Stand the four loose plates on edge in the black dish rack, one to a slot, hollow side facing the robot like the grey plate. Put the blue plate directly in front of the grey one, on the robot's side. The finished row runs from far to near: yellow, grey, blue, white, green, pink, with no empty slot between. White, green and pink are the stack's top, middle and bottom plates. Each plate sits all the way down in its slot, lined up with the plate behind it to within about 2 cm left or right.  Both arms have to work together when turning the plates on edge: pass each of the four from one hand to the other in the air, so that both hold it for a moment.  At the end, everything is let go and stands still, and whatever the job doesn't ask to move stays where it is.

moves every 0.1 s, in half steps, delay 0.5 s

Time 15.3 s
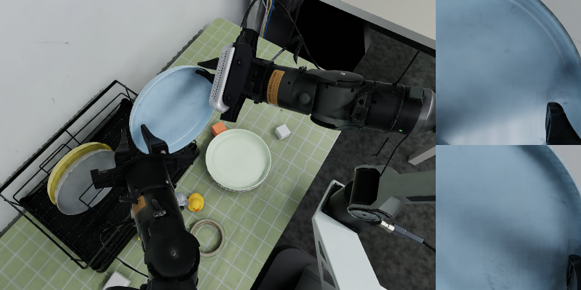C566 R493596329421538549524446580004 L467602304463528589408480467023

L499500498499500498490
hold
hold
hold
hold
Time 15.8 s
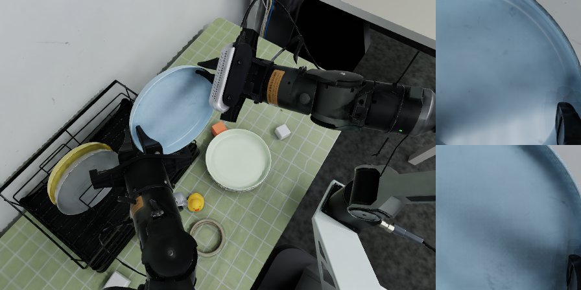C566 R493596329421538549524446580004 L466603304463528588407481467007

hold
hold
hold
R500500500500500500520
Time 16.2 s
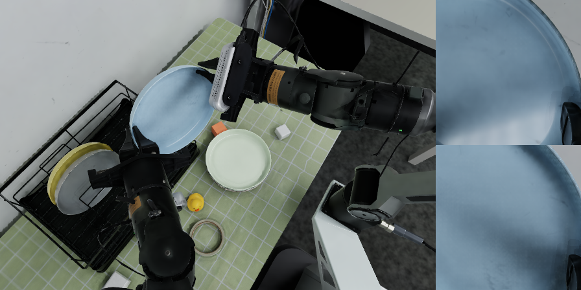C566 R493596330422538549524446580004 L466603304463529588407481467004

R500500500500500500520
R500502500500500500515
R502506499 L498494501
R502506499 L498492501
R502508499 L498492501
R503506501 L499492503
R516502492 L499494503
R528494484 L499494503
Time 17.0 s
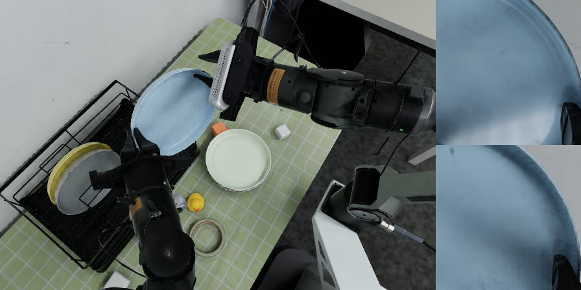C566 R493595329421537549525446581022 L466604303463530588407481468003

R545502489496506491500 L500496500
R559516498492514484500
R551546521486520476500 L496500501501500504498
R537566540484522472500 L490504500498498508498
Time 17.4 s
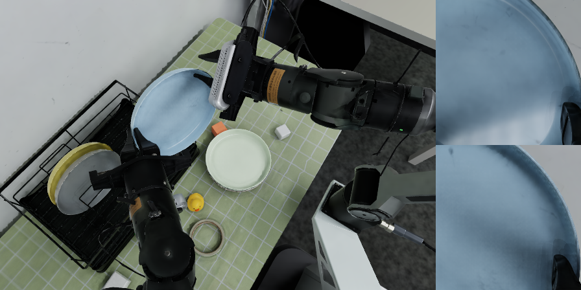C566 R493595329421537549524446580022 L466604303463530588407481468003

R523560540486520476500 L490504500497498509498
R521566546483520475500 L483512497492496517498
R523572548479522473500 L473514496488494525498
R521564541483518475500 L472514495488494525498
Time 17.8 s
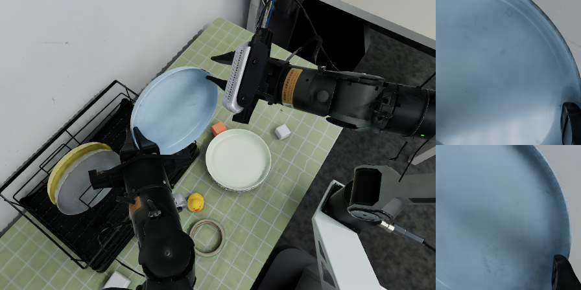C566 R499595328424541551525446581022 L466603304463529588407481468003

R526566538480518475500 L467514494485492532498
R530572540478518474500 L463514491484490533498
R526562535480516477500 L463512491487492531498
R530568530477516477500 L463512491484492533498
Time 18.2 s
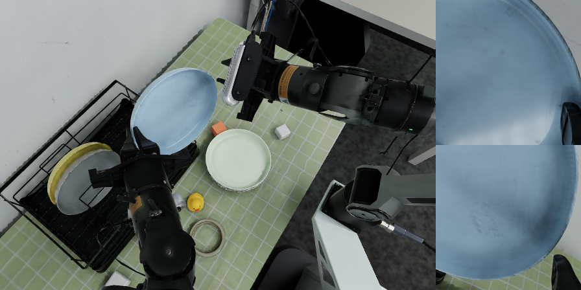C566 R504604334436554554527449582022 L466604304462529588408477468003

R533572531474518476500 L462514490483490536498
R528562524478516479500 L466512489484492533498
R533566521474516479500 L463510489482492534498
R538570520471516479500 L462510487480492538498
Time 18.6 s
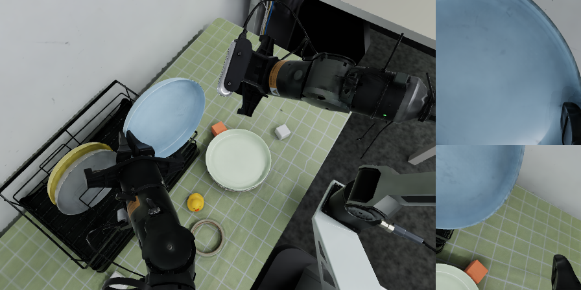C566 R507614340449567554529454584022 L462606303456529585413461468003

R533560516475512481500 L466508489482492531498
R534564511470514481500 L465508488480492535498
R538570510468516481500 L461508485480490538498
R532556508473512485500 L468504488482492531498
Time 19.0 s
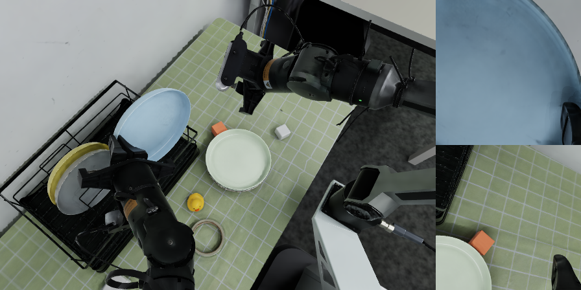C566 R512624345461578549531461586022 L457608302449529581421447469003

R534560501468512485500 L464504486480492535498
R539566500464514486500 L463506484477492537498
R544576497457516486500 L459506482472490543498
R543578492453518488500 L457506479468488546498
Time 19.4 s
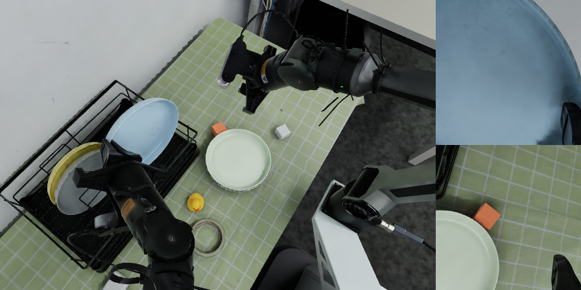C566 R517633348473587541535469589022 L453610301443528577431433473003

R540574487451516492500 L457504479468488546498
R538570484451516495500 L458500478468488546498
R533564480450516500500 L460498476468488546498
R527554479455516504500 L464496479469488543498
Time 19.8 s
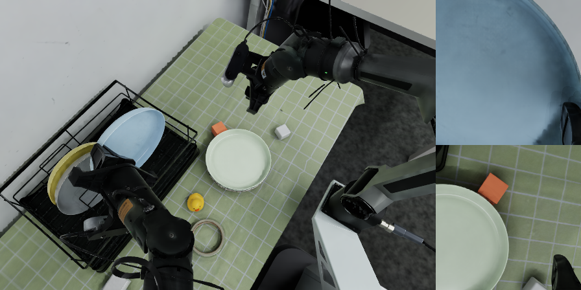C566 R523643349483595527540481590022 L449611299437526573443420479003

R516540482465512505500 L472494483476490536498
R512532482468510507500 L471500486478492532498
R509528484470508506500 L472506487480492528498
R509526484473508506500 L473510489480492528498
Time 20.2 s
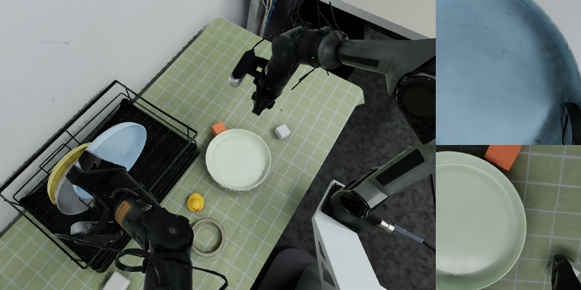C566 R530655348488599505548501587022 L443613296429524566461408491003

R505516487479504505500 L479504490486494522498
R502510489486502505500 L484504494490496517498
R500508490488502503500 L486504497495498513498
R500508490488502503500 L486506497493498512498
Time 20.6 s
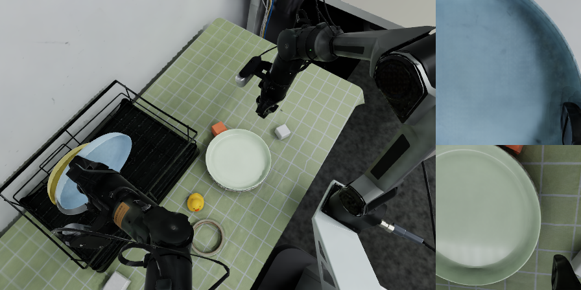C566 R533661347486598489555517582022 L439614294423520561476403501003

R500508490488502503500 L484508498495498511498
R500508490488502503500 L486508497497498509498
R500506490489502502500 L489504498497498509498
R500504490491502501500 L492500496497498509498
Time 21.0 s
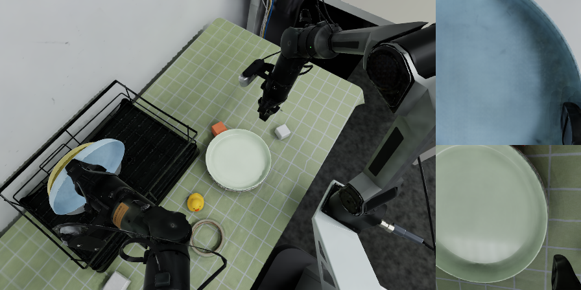C566 R534664346483597482557525579022 L437616294421518558482402507003

R499502491492500503500 L494496495497498509498
R499502491492500503500 L494494495498498508498
R499502491492500503500 L494494495498498508498
R500500493 L494494495498498508498
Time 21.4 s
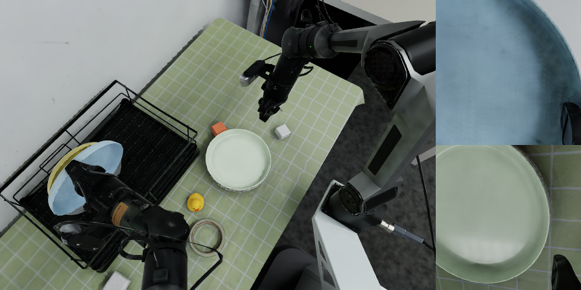C566 R534665346482596479557527577022 L436619294421518558483402508003

L494496495497498507498
L495500496
L498504497
L499504498
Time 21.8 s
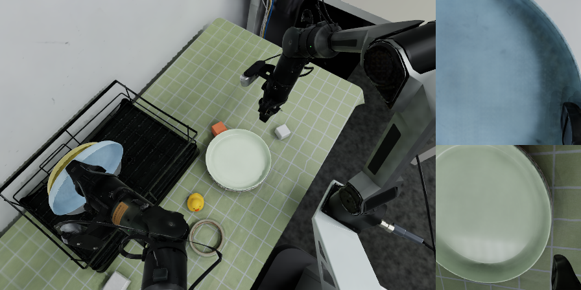C566 R534665346481596478557529577022 L436619294421518558484402508003

hold
hold
hold
hold
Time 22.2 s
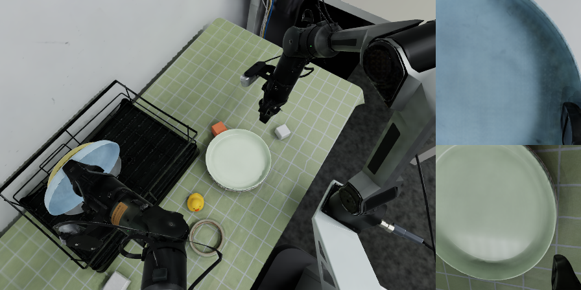C566 R534665345481595476557531576022 L435618294420516558486401508003

R496516498 L497506502499498503498
R491530494 L493510504496498505498
R483556490 L495516503496498505498
R478576486 L498516501
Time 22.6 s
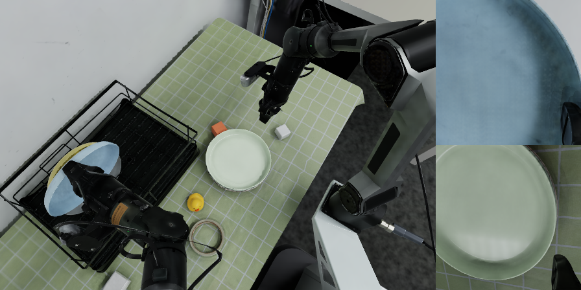C566 R534665345481595476557531576022 L435618294420516557487401509003

R482560488 L501506502
R485554488 L505508497
R485552488501500502500 L508514494
R488550489 L509524496
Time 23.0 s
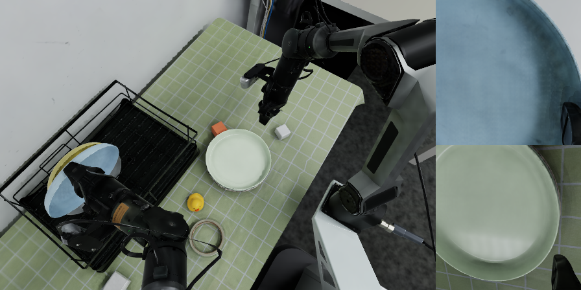C566 R534667344481595474557532575022 L435620294419516557488401511003

R489546488 L508528497
R494528492 L505534504499500496498
R498516494 L502538506498500494498
R499508496 L496542512497502492498
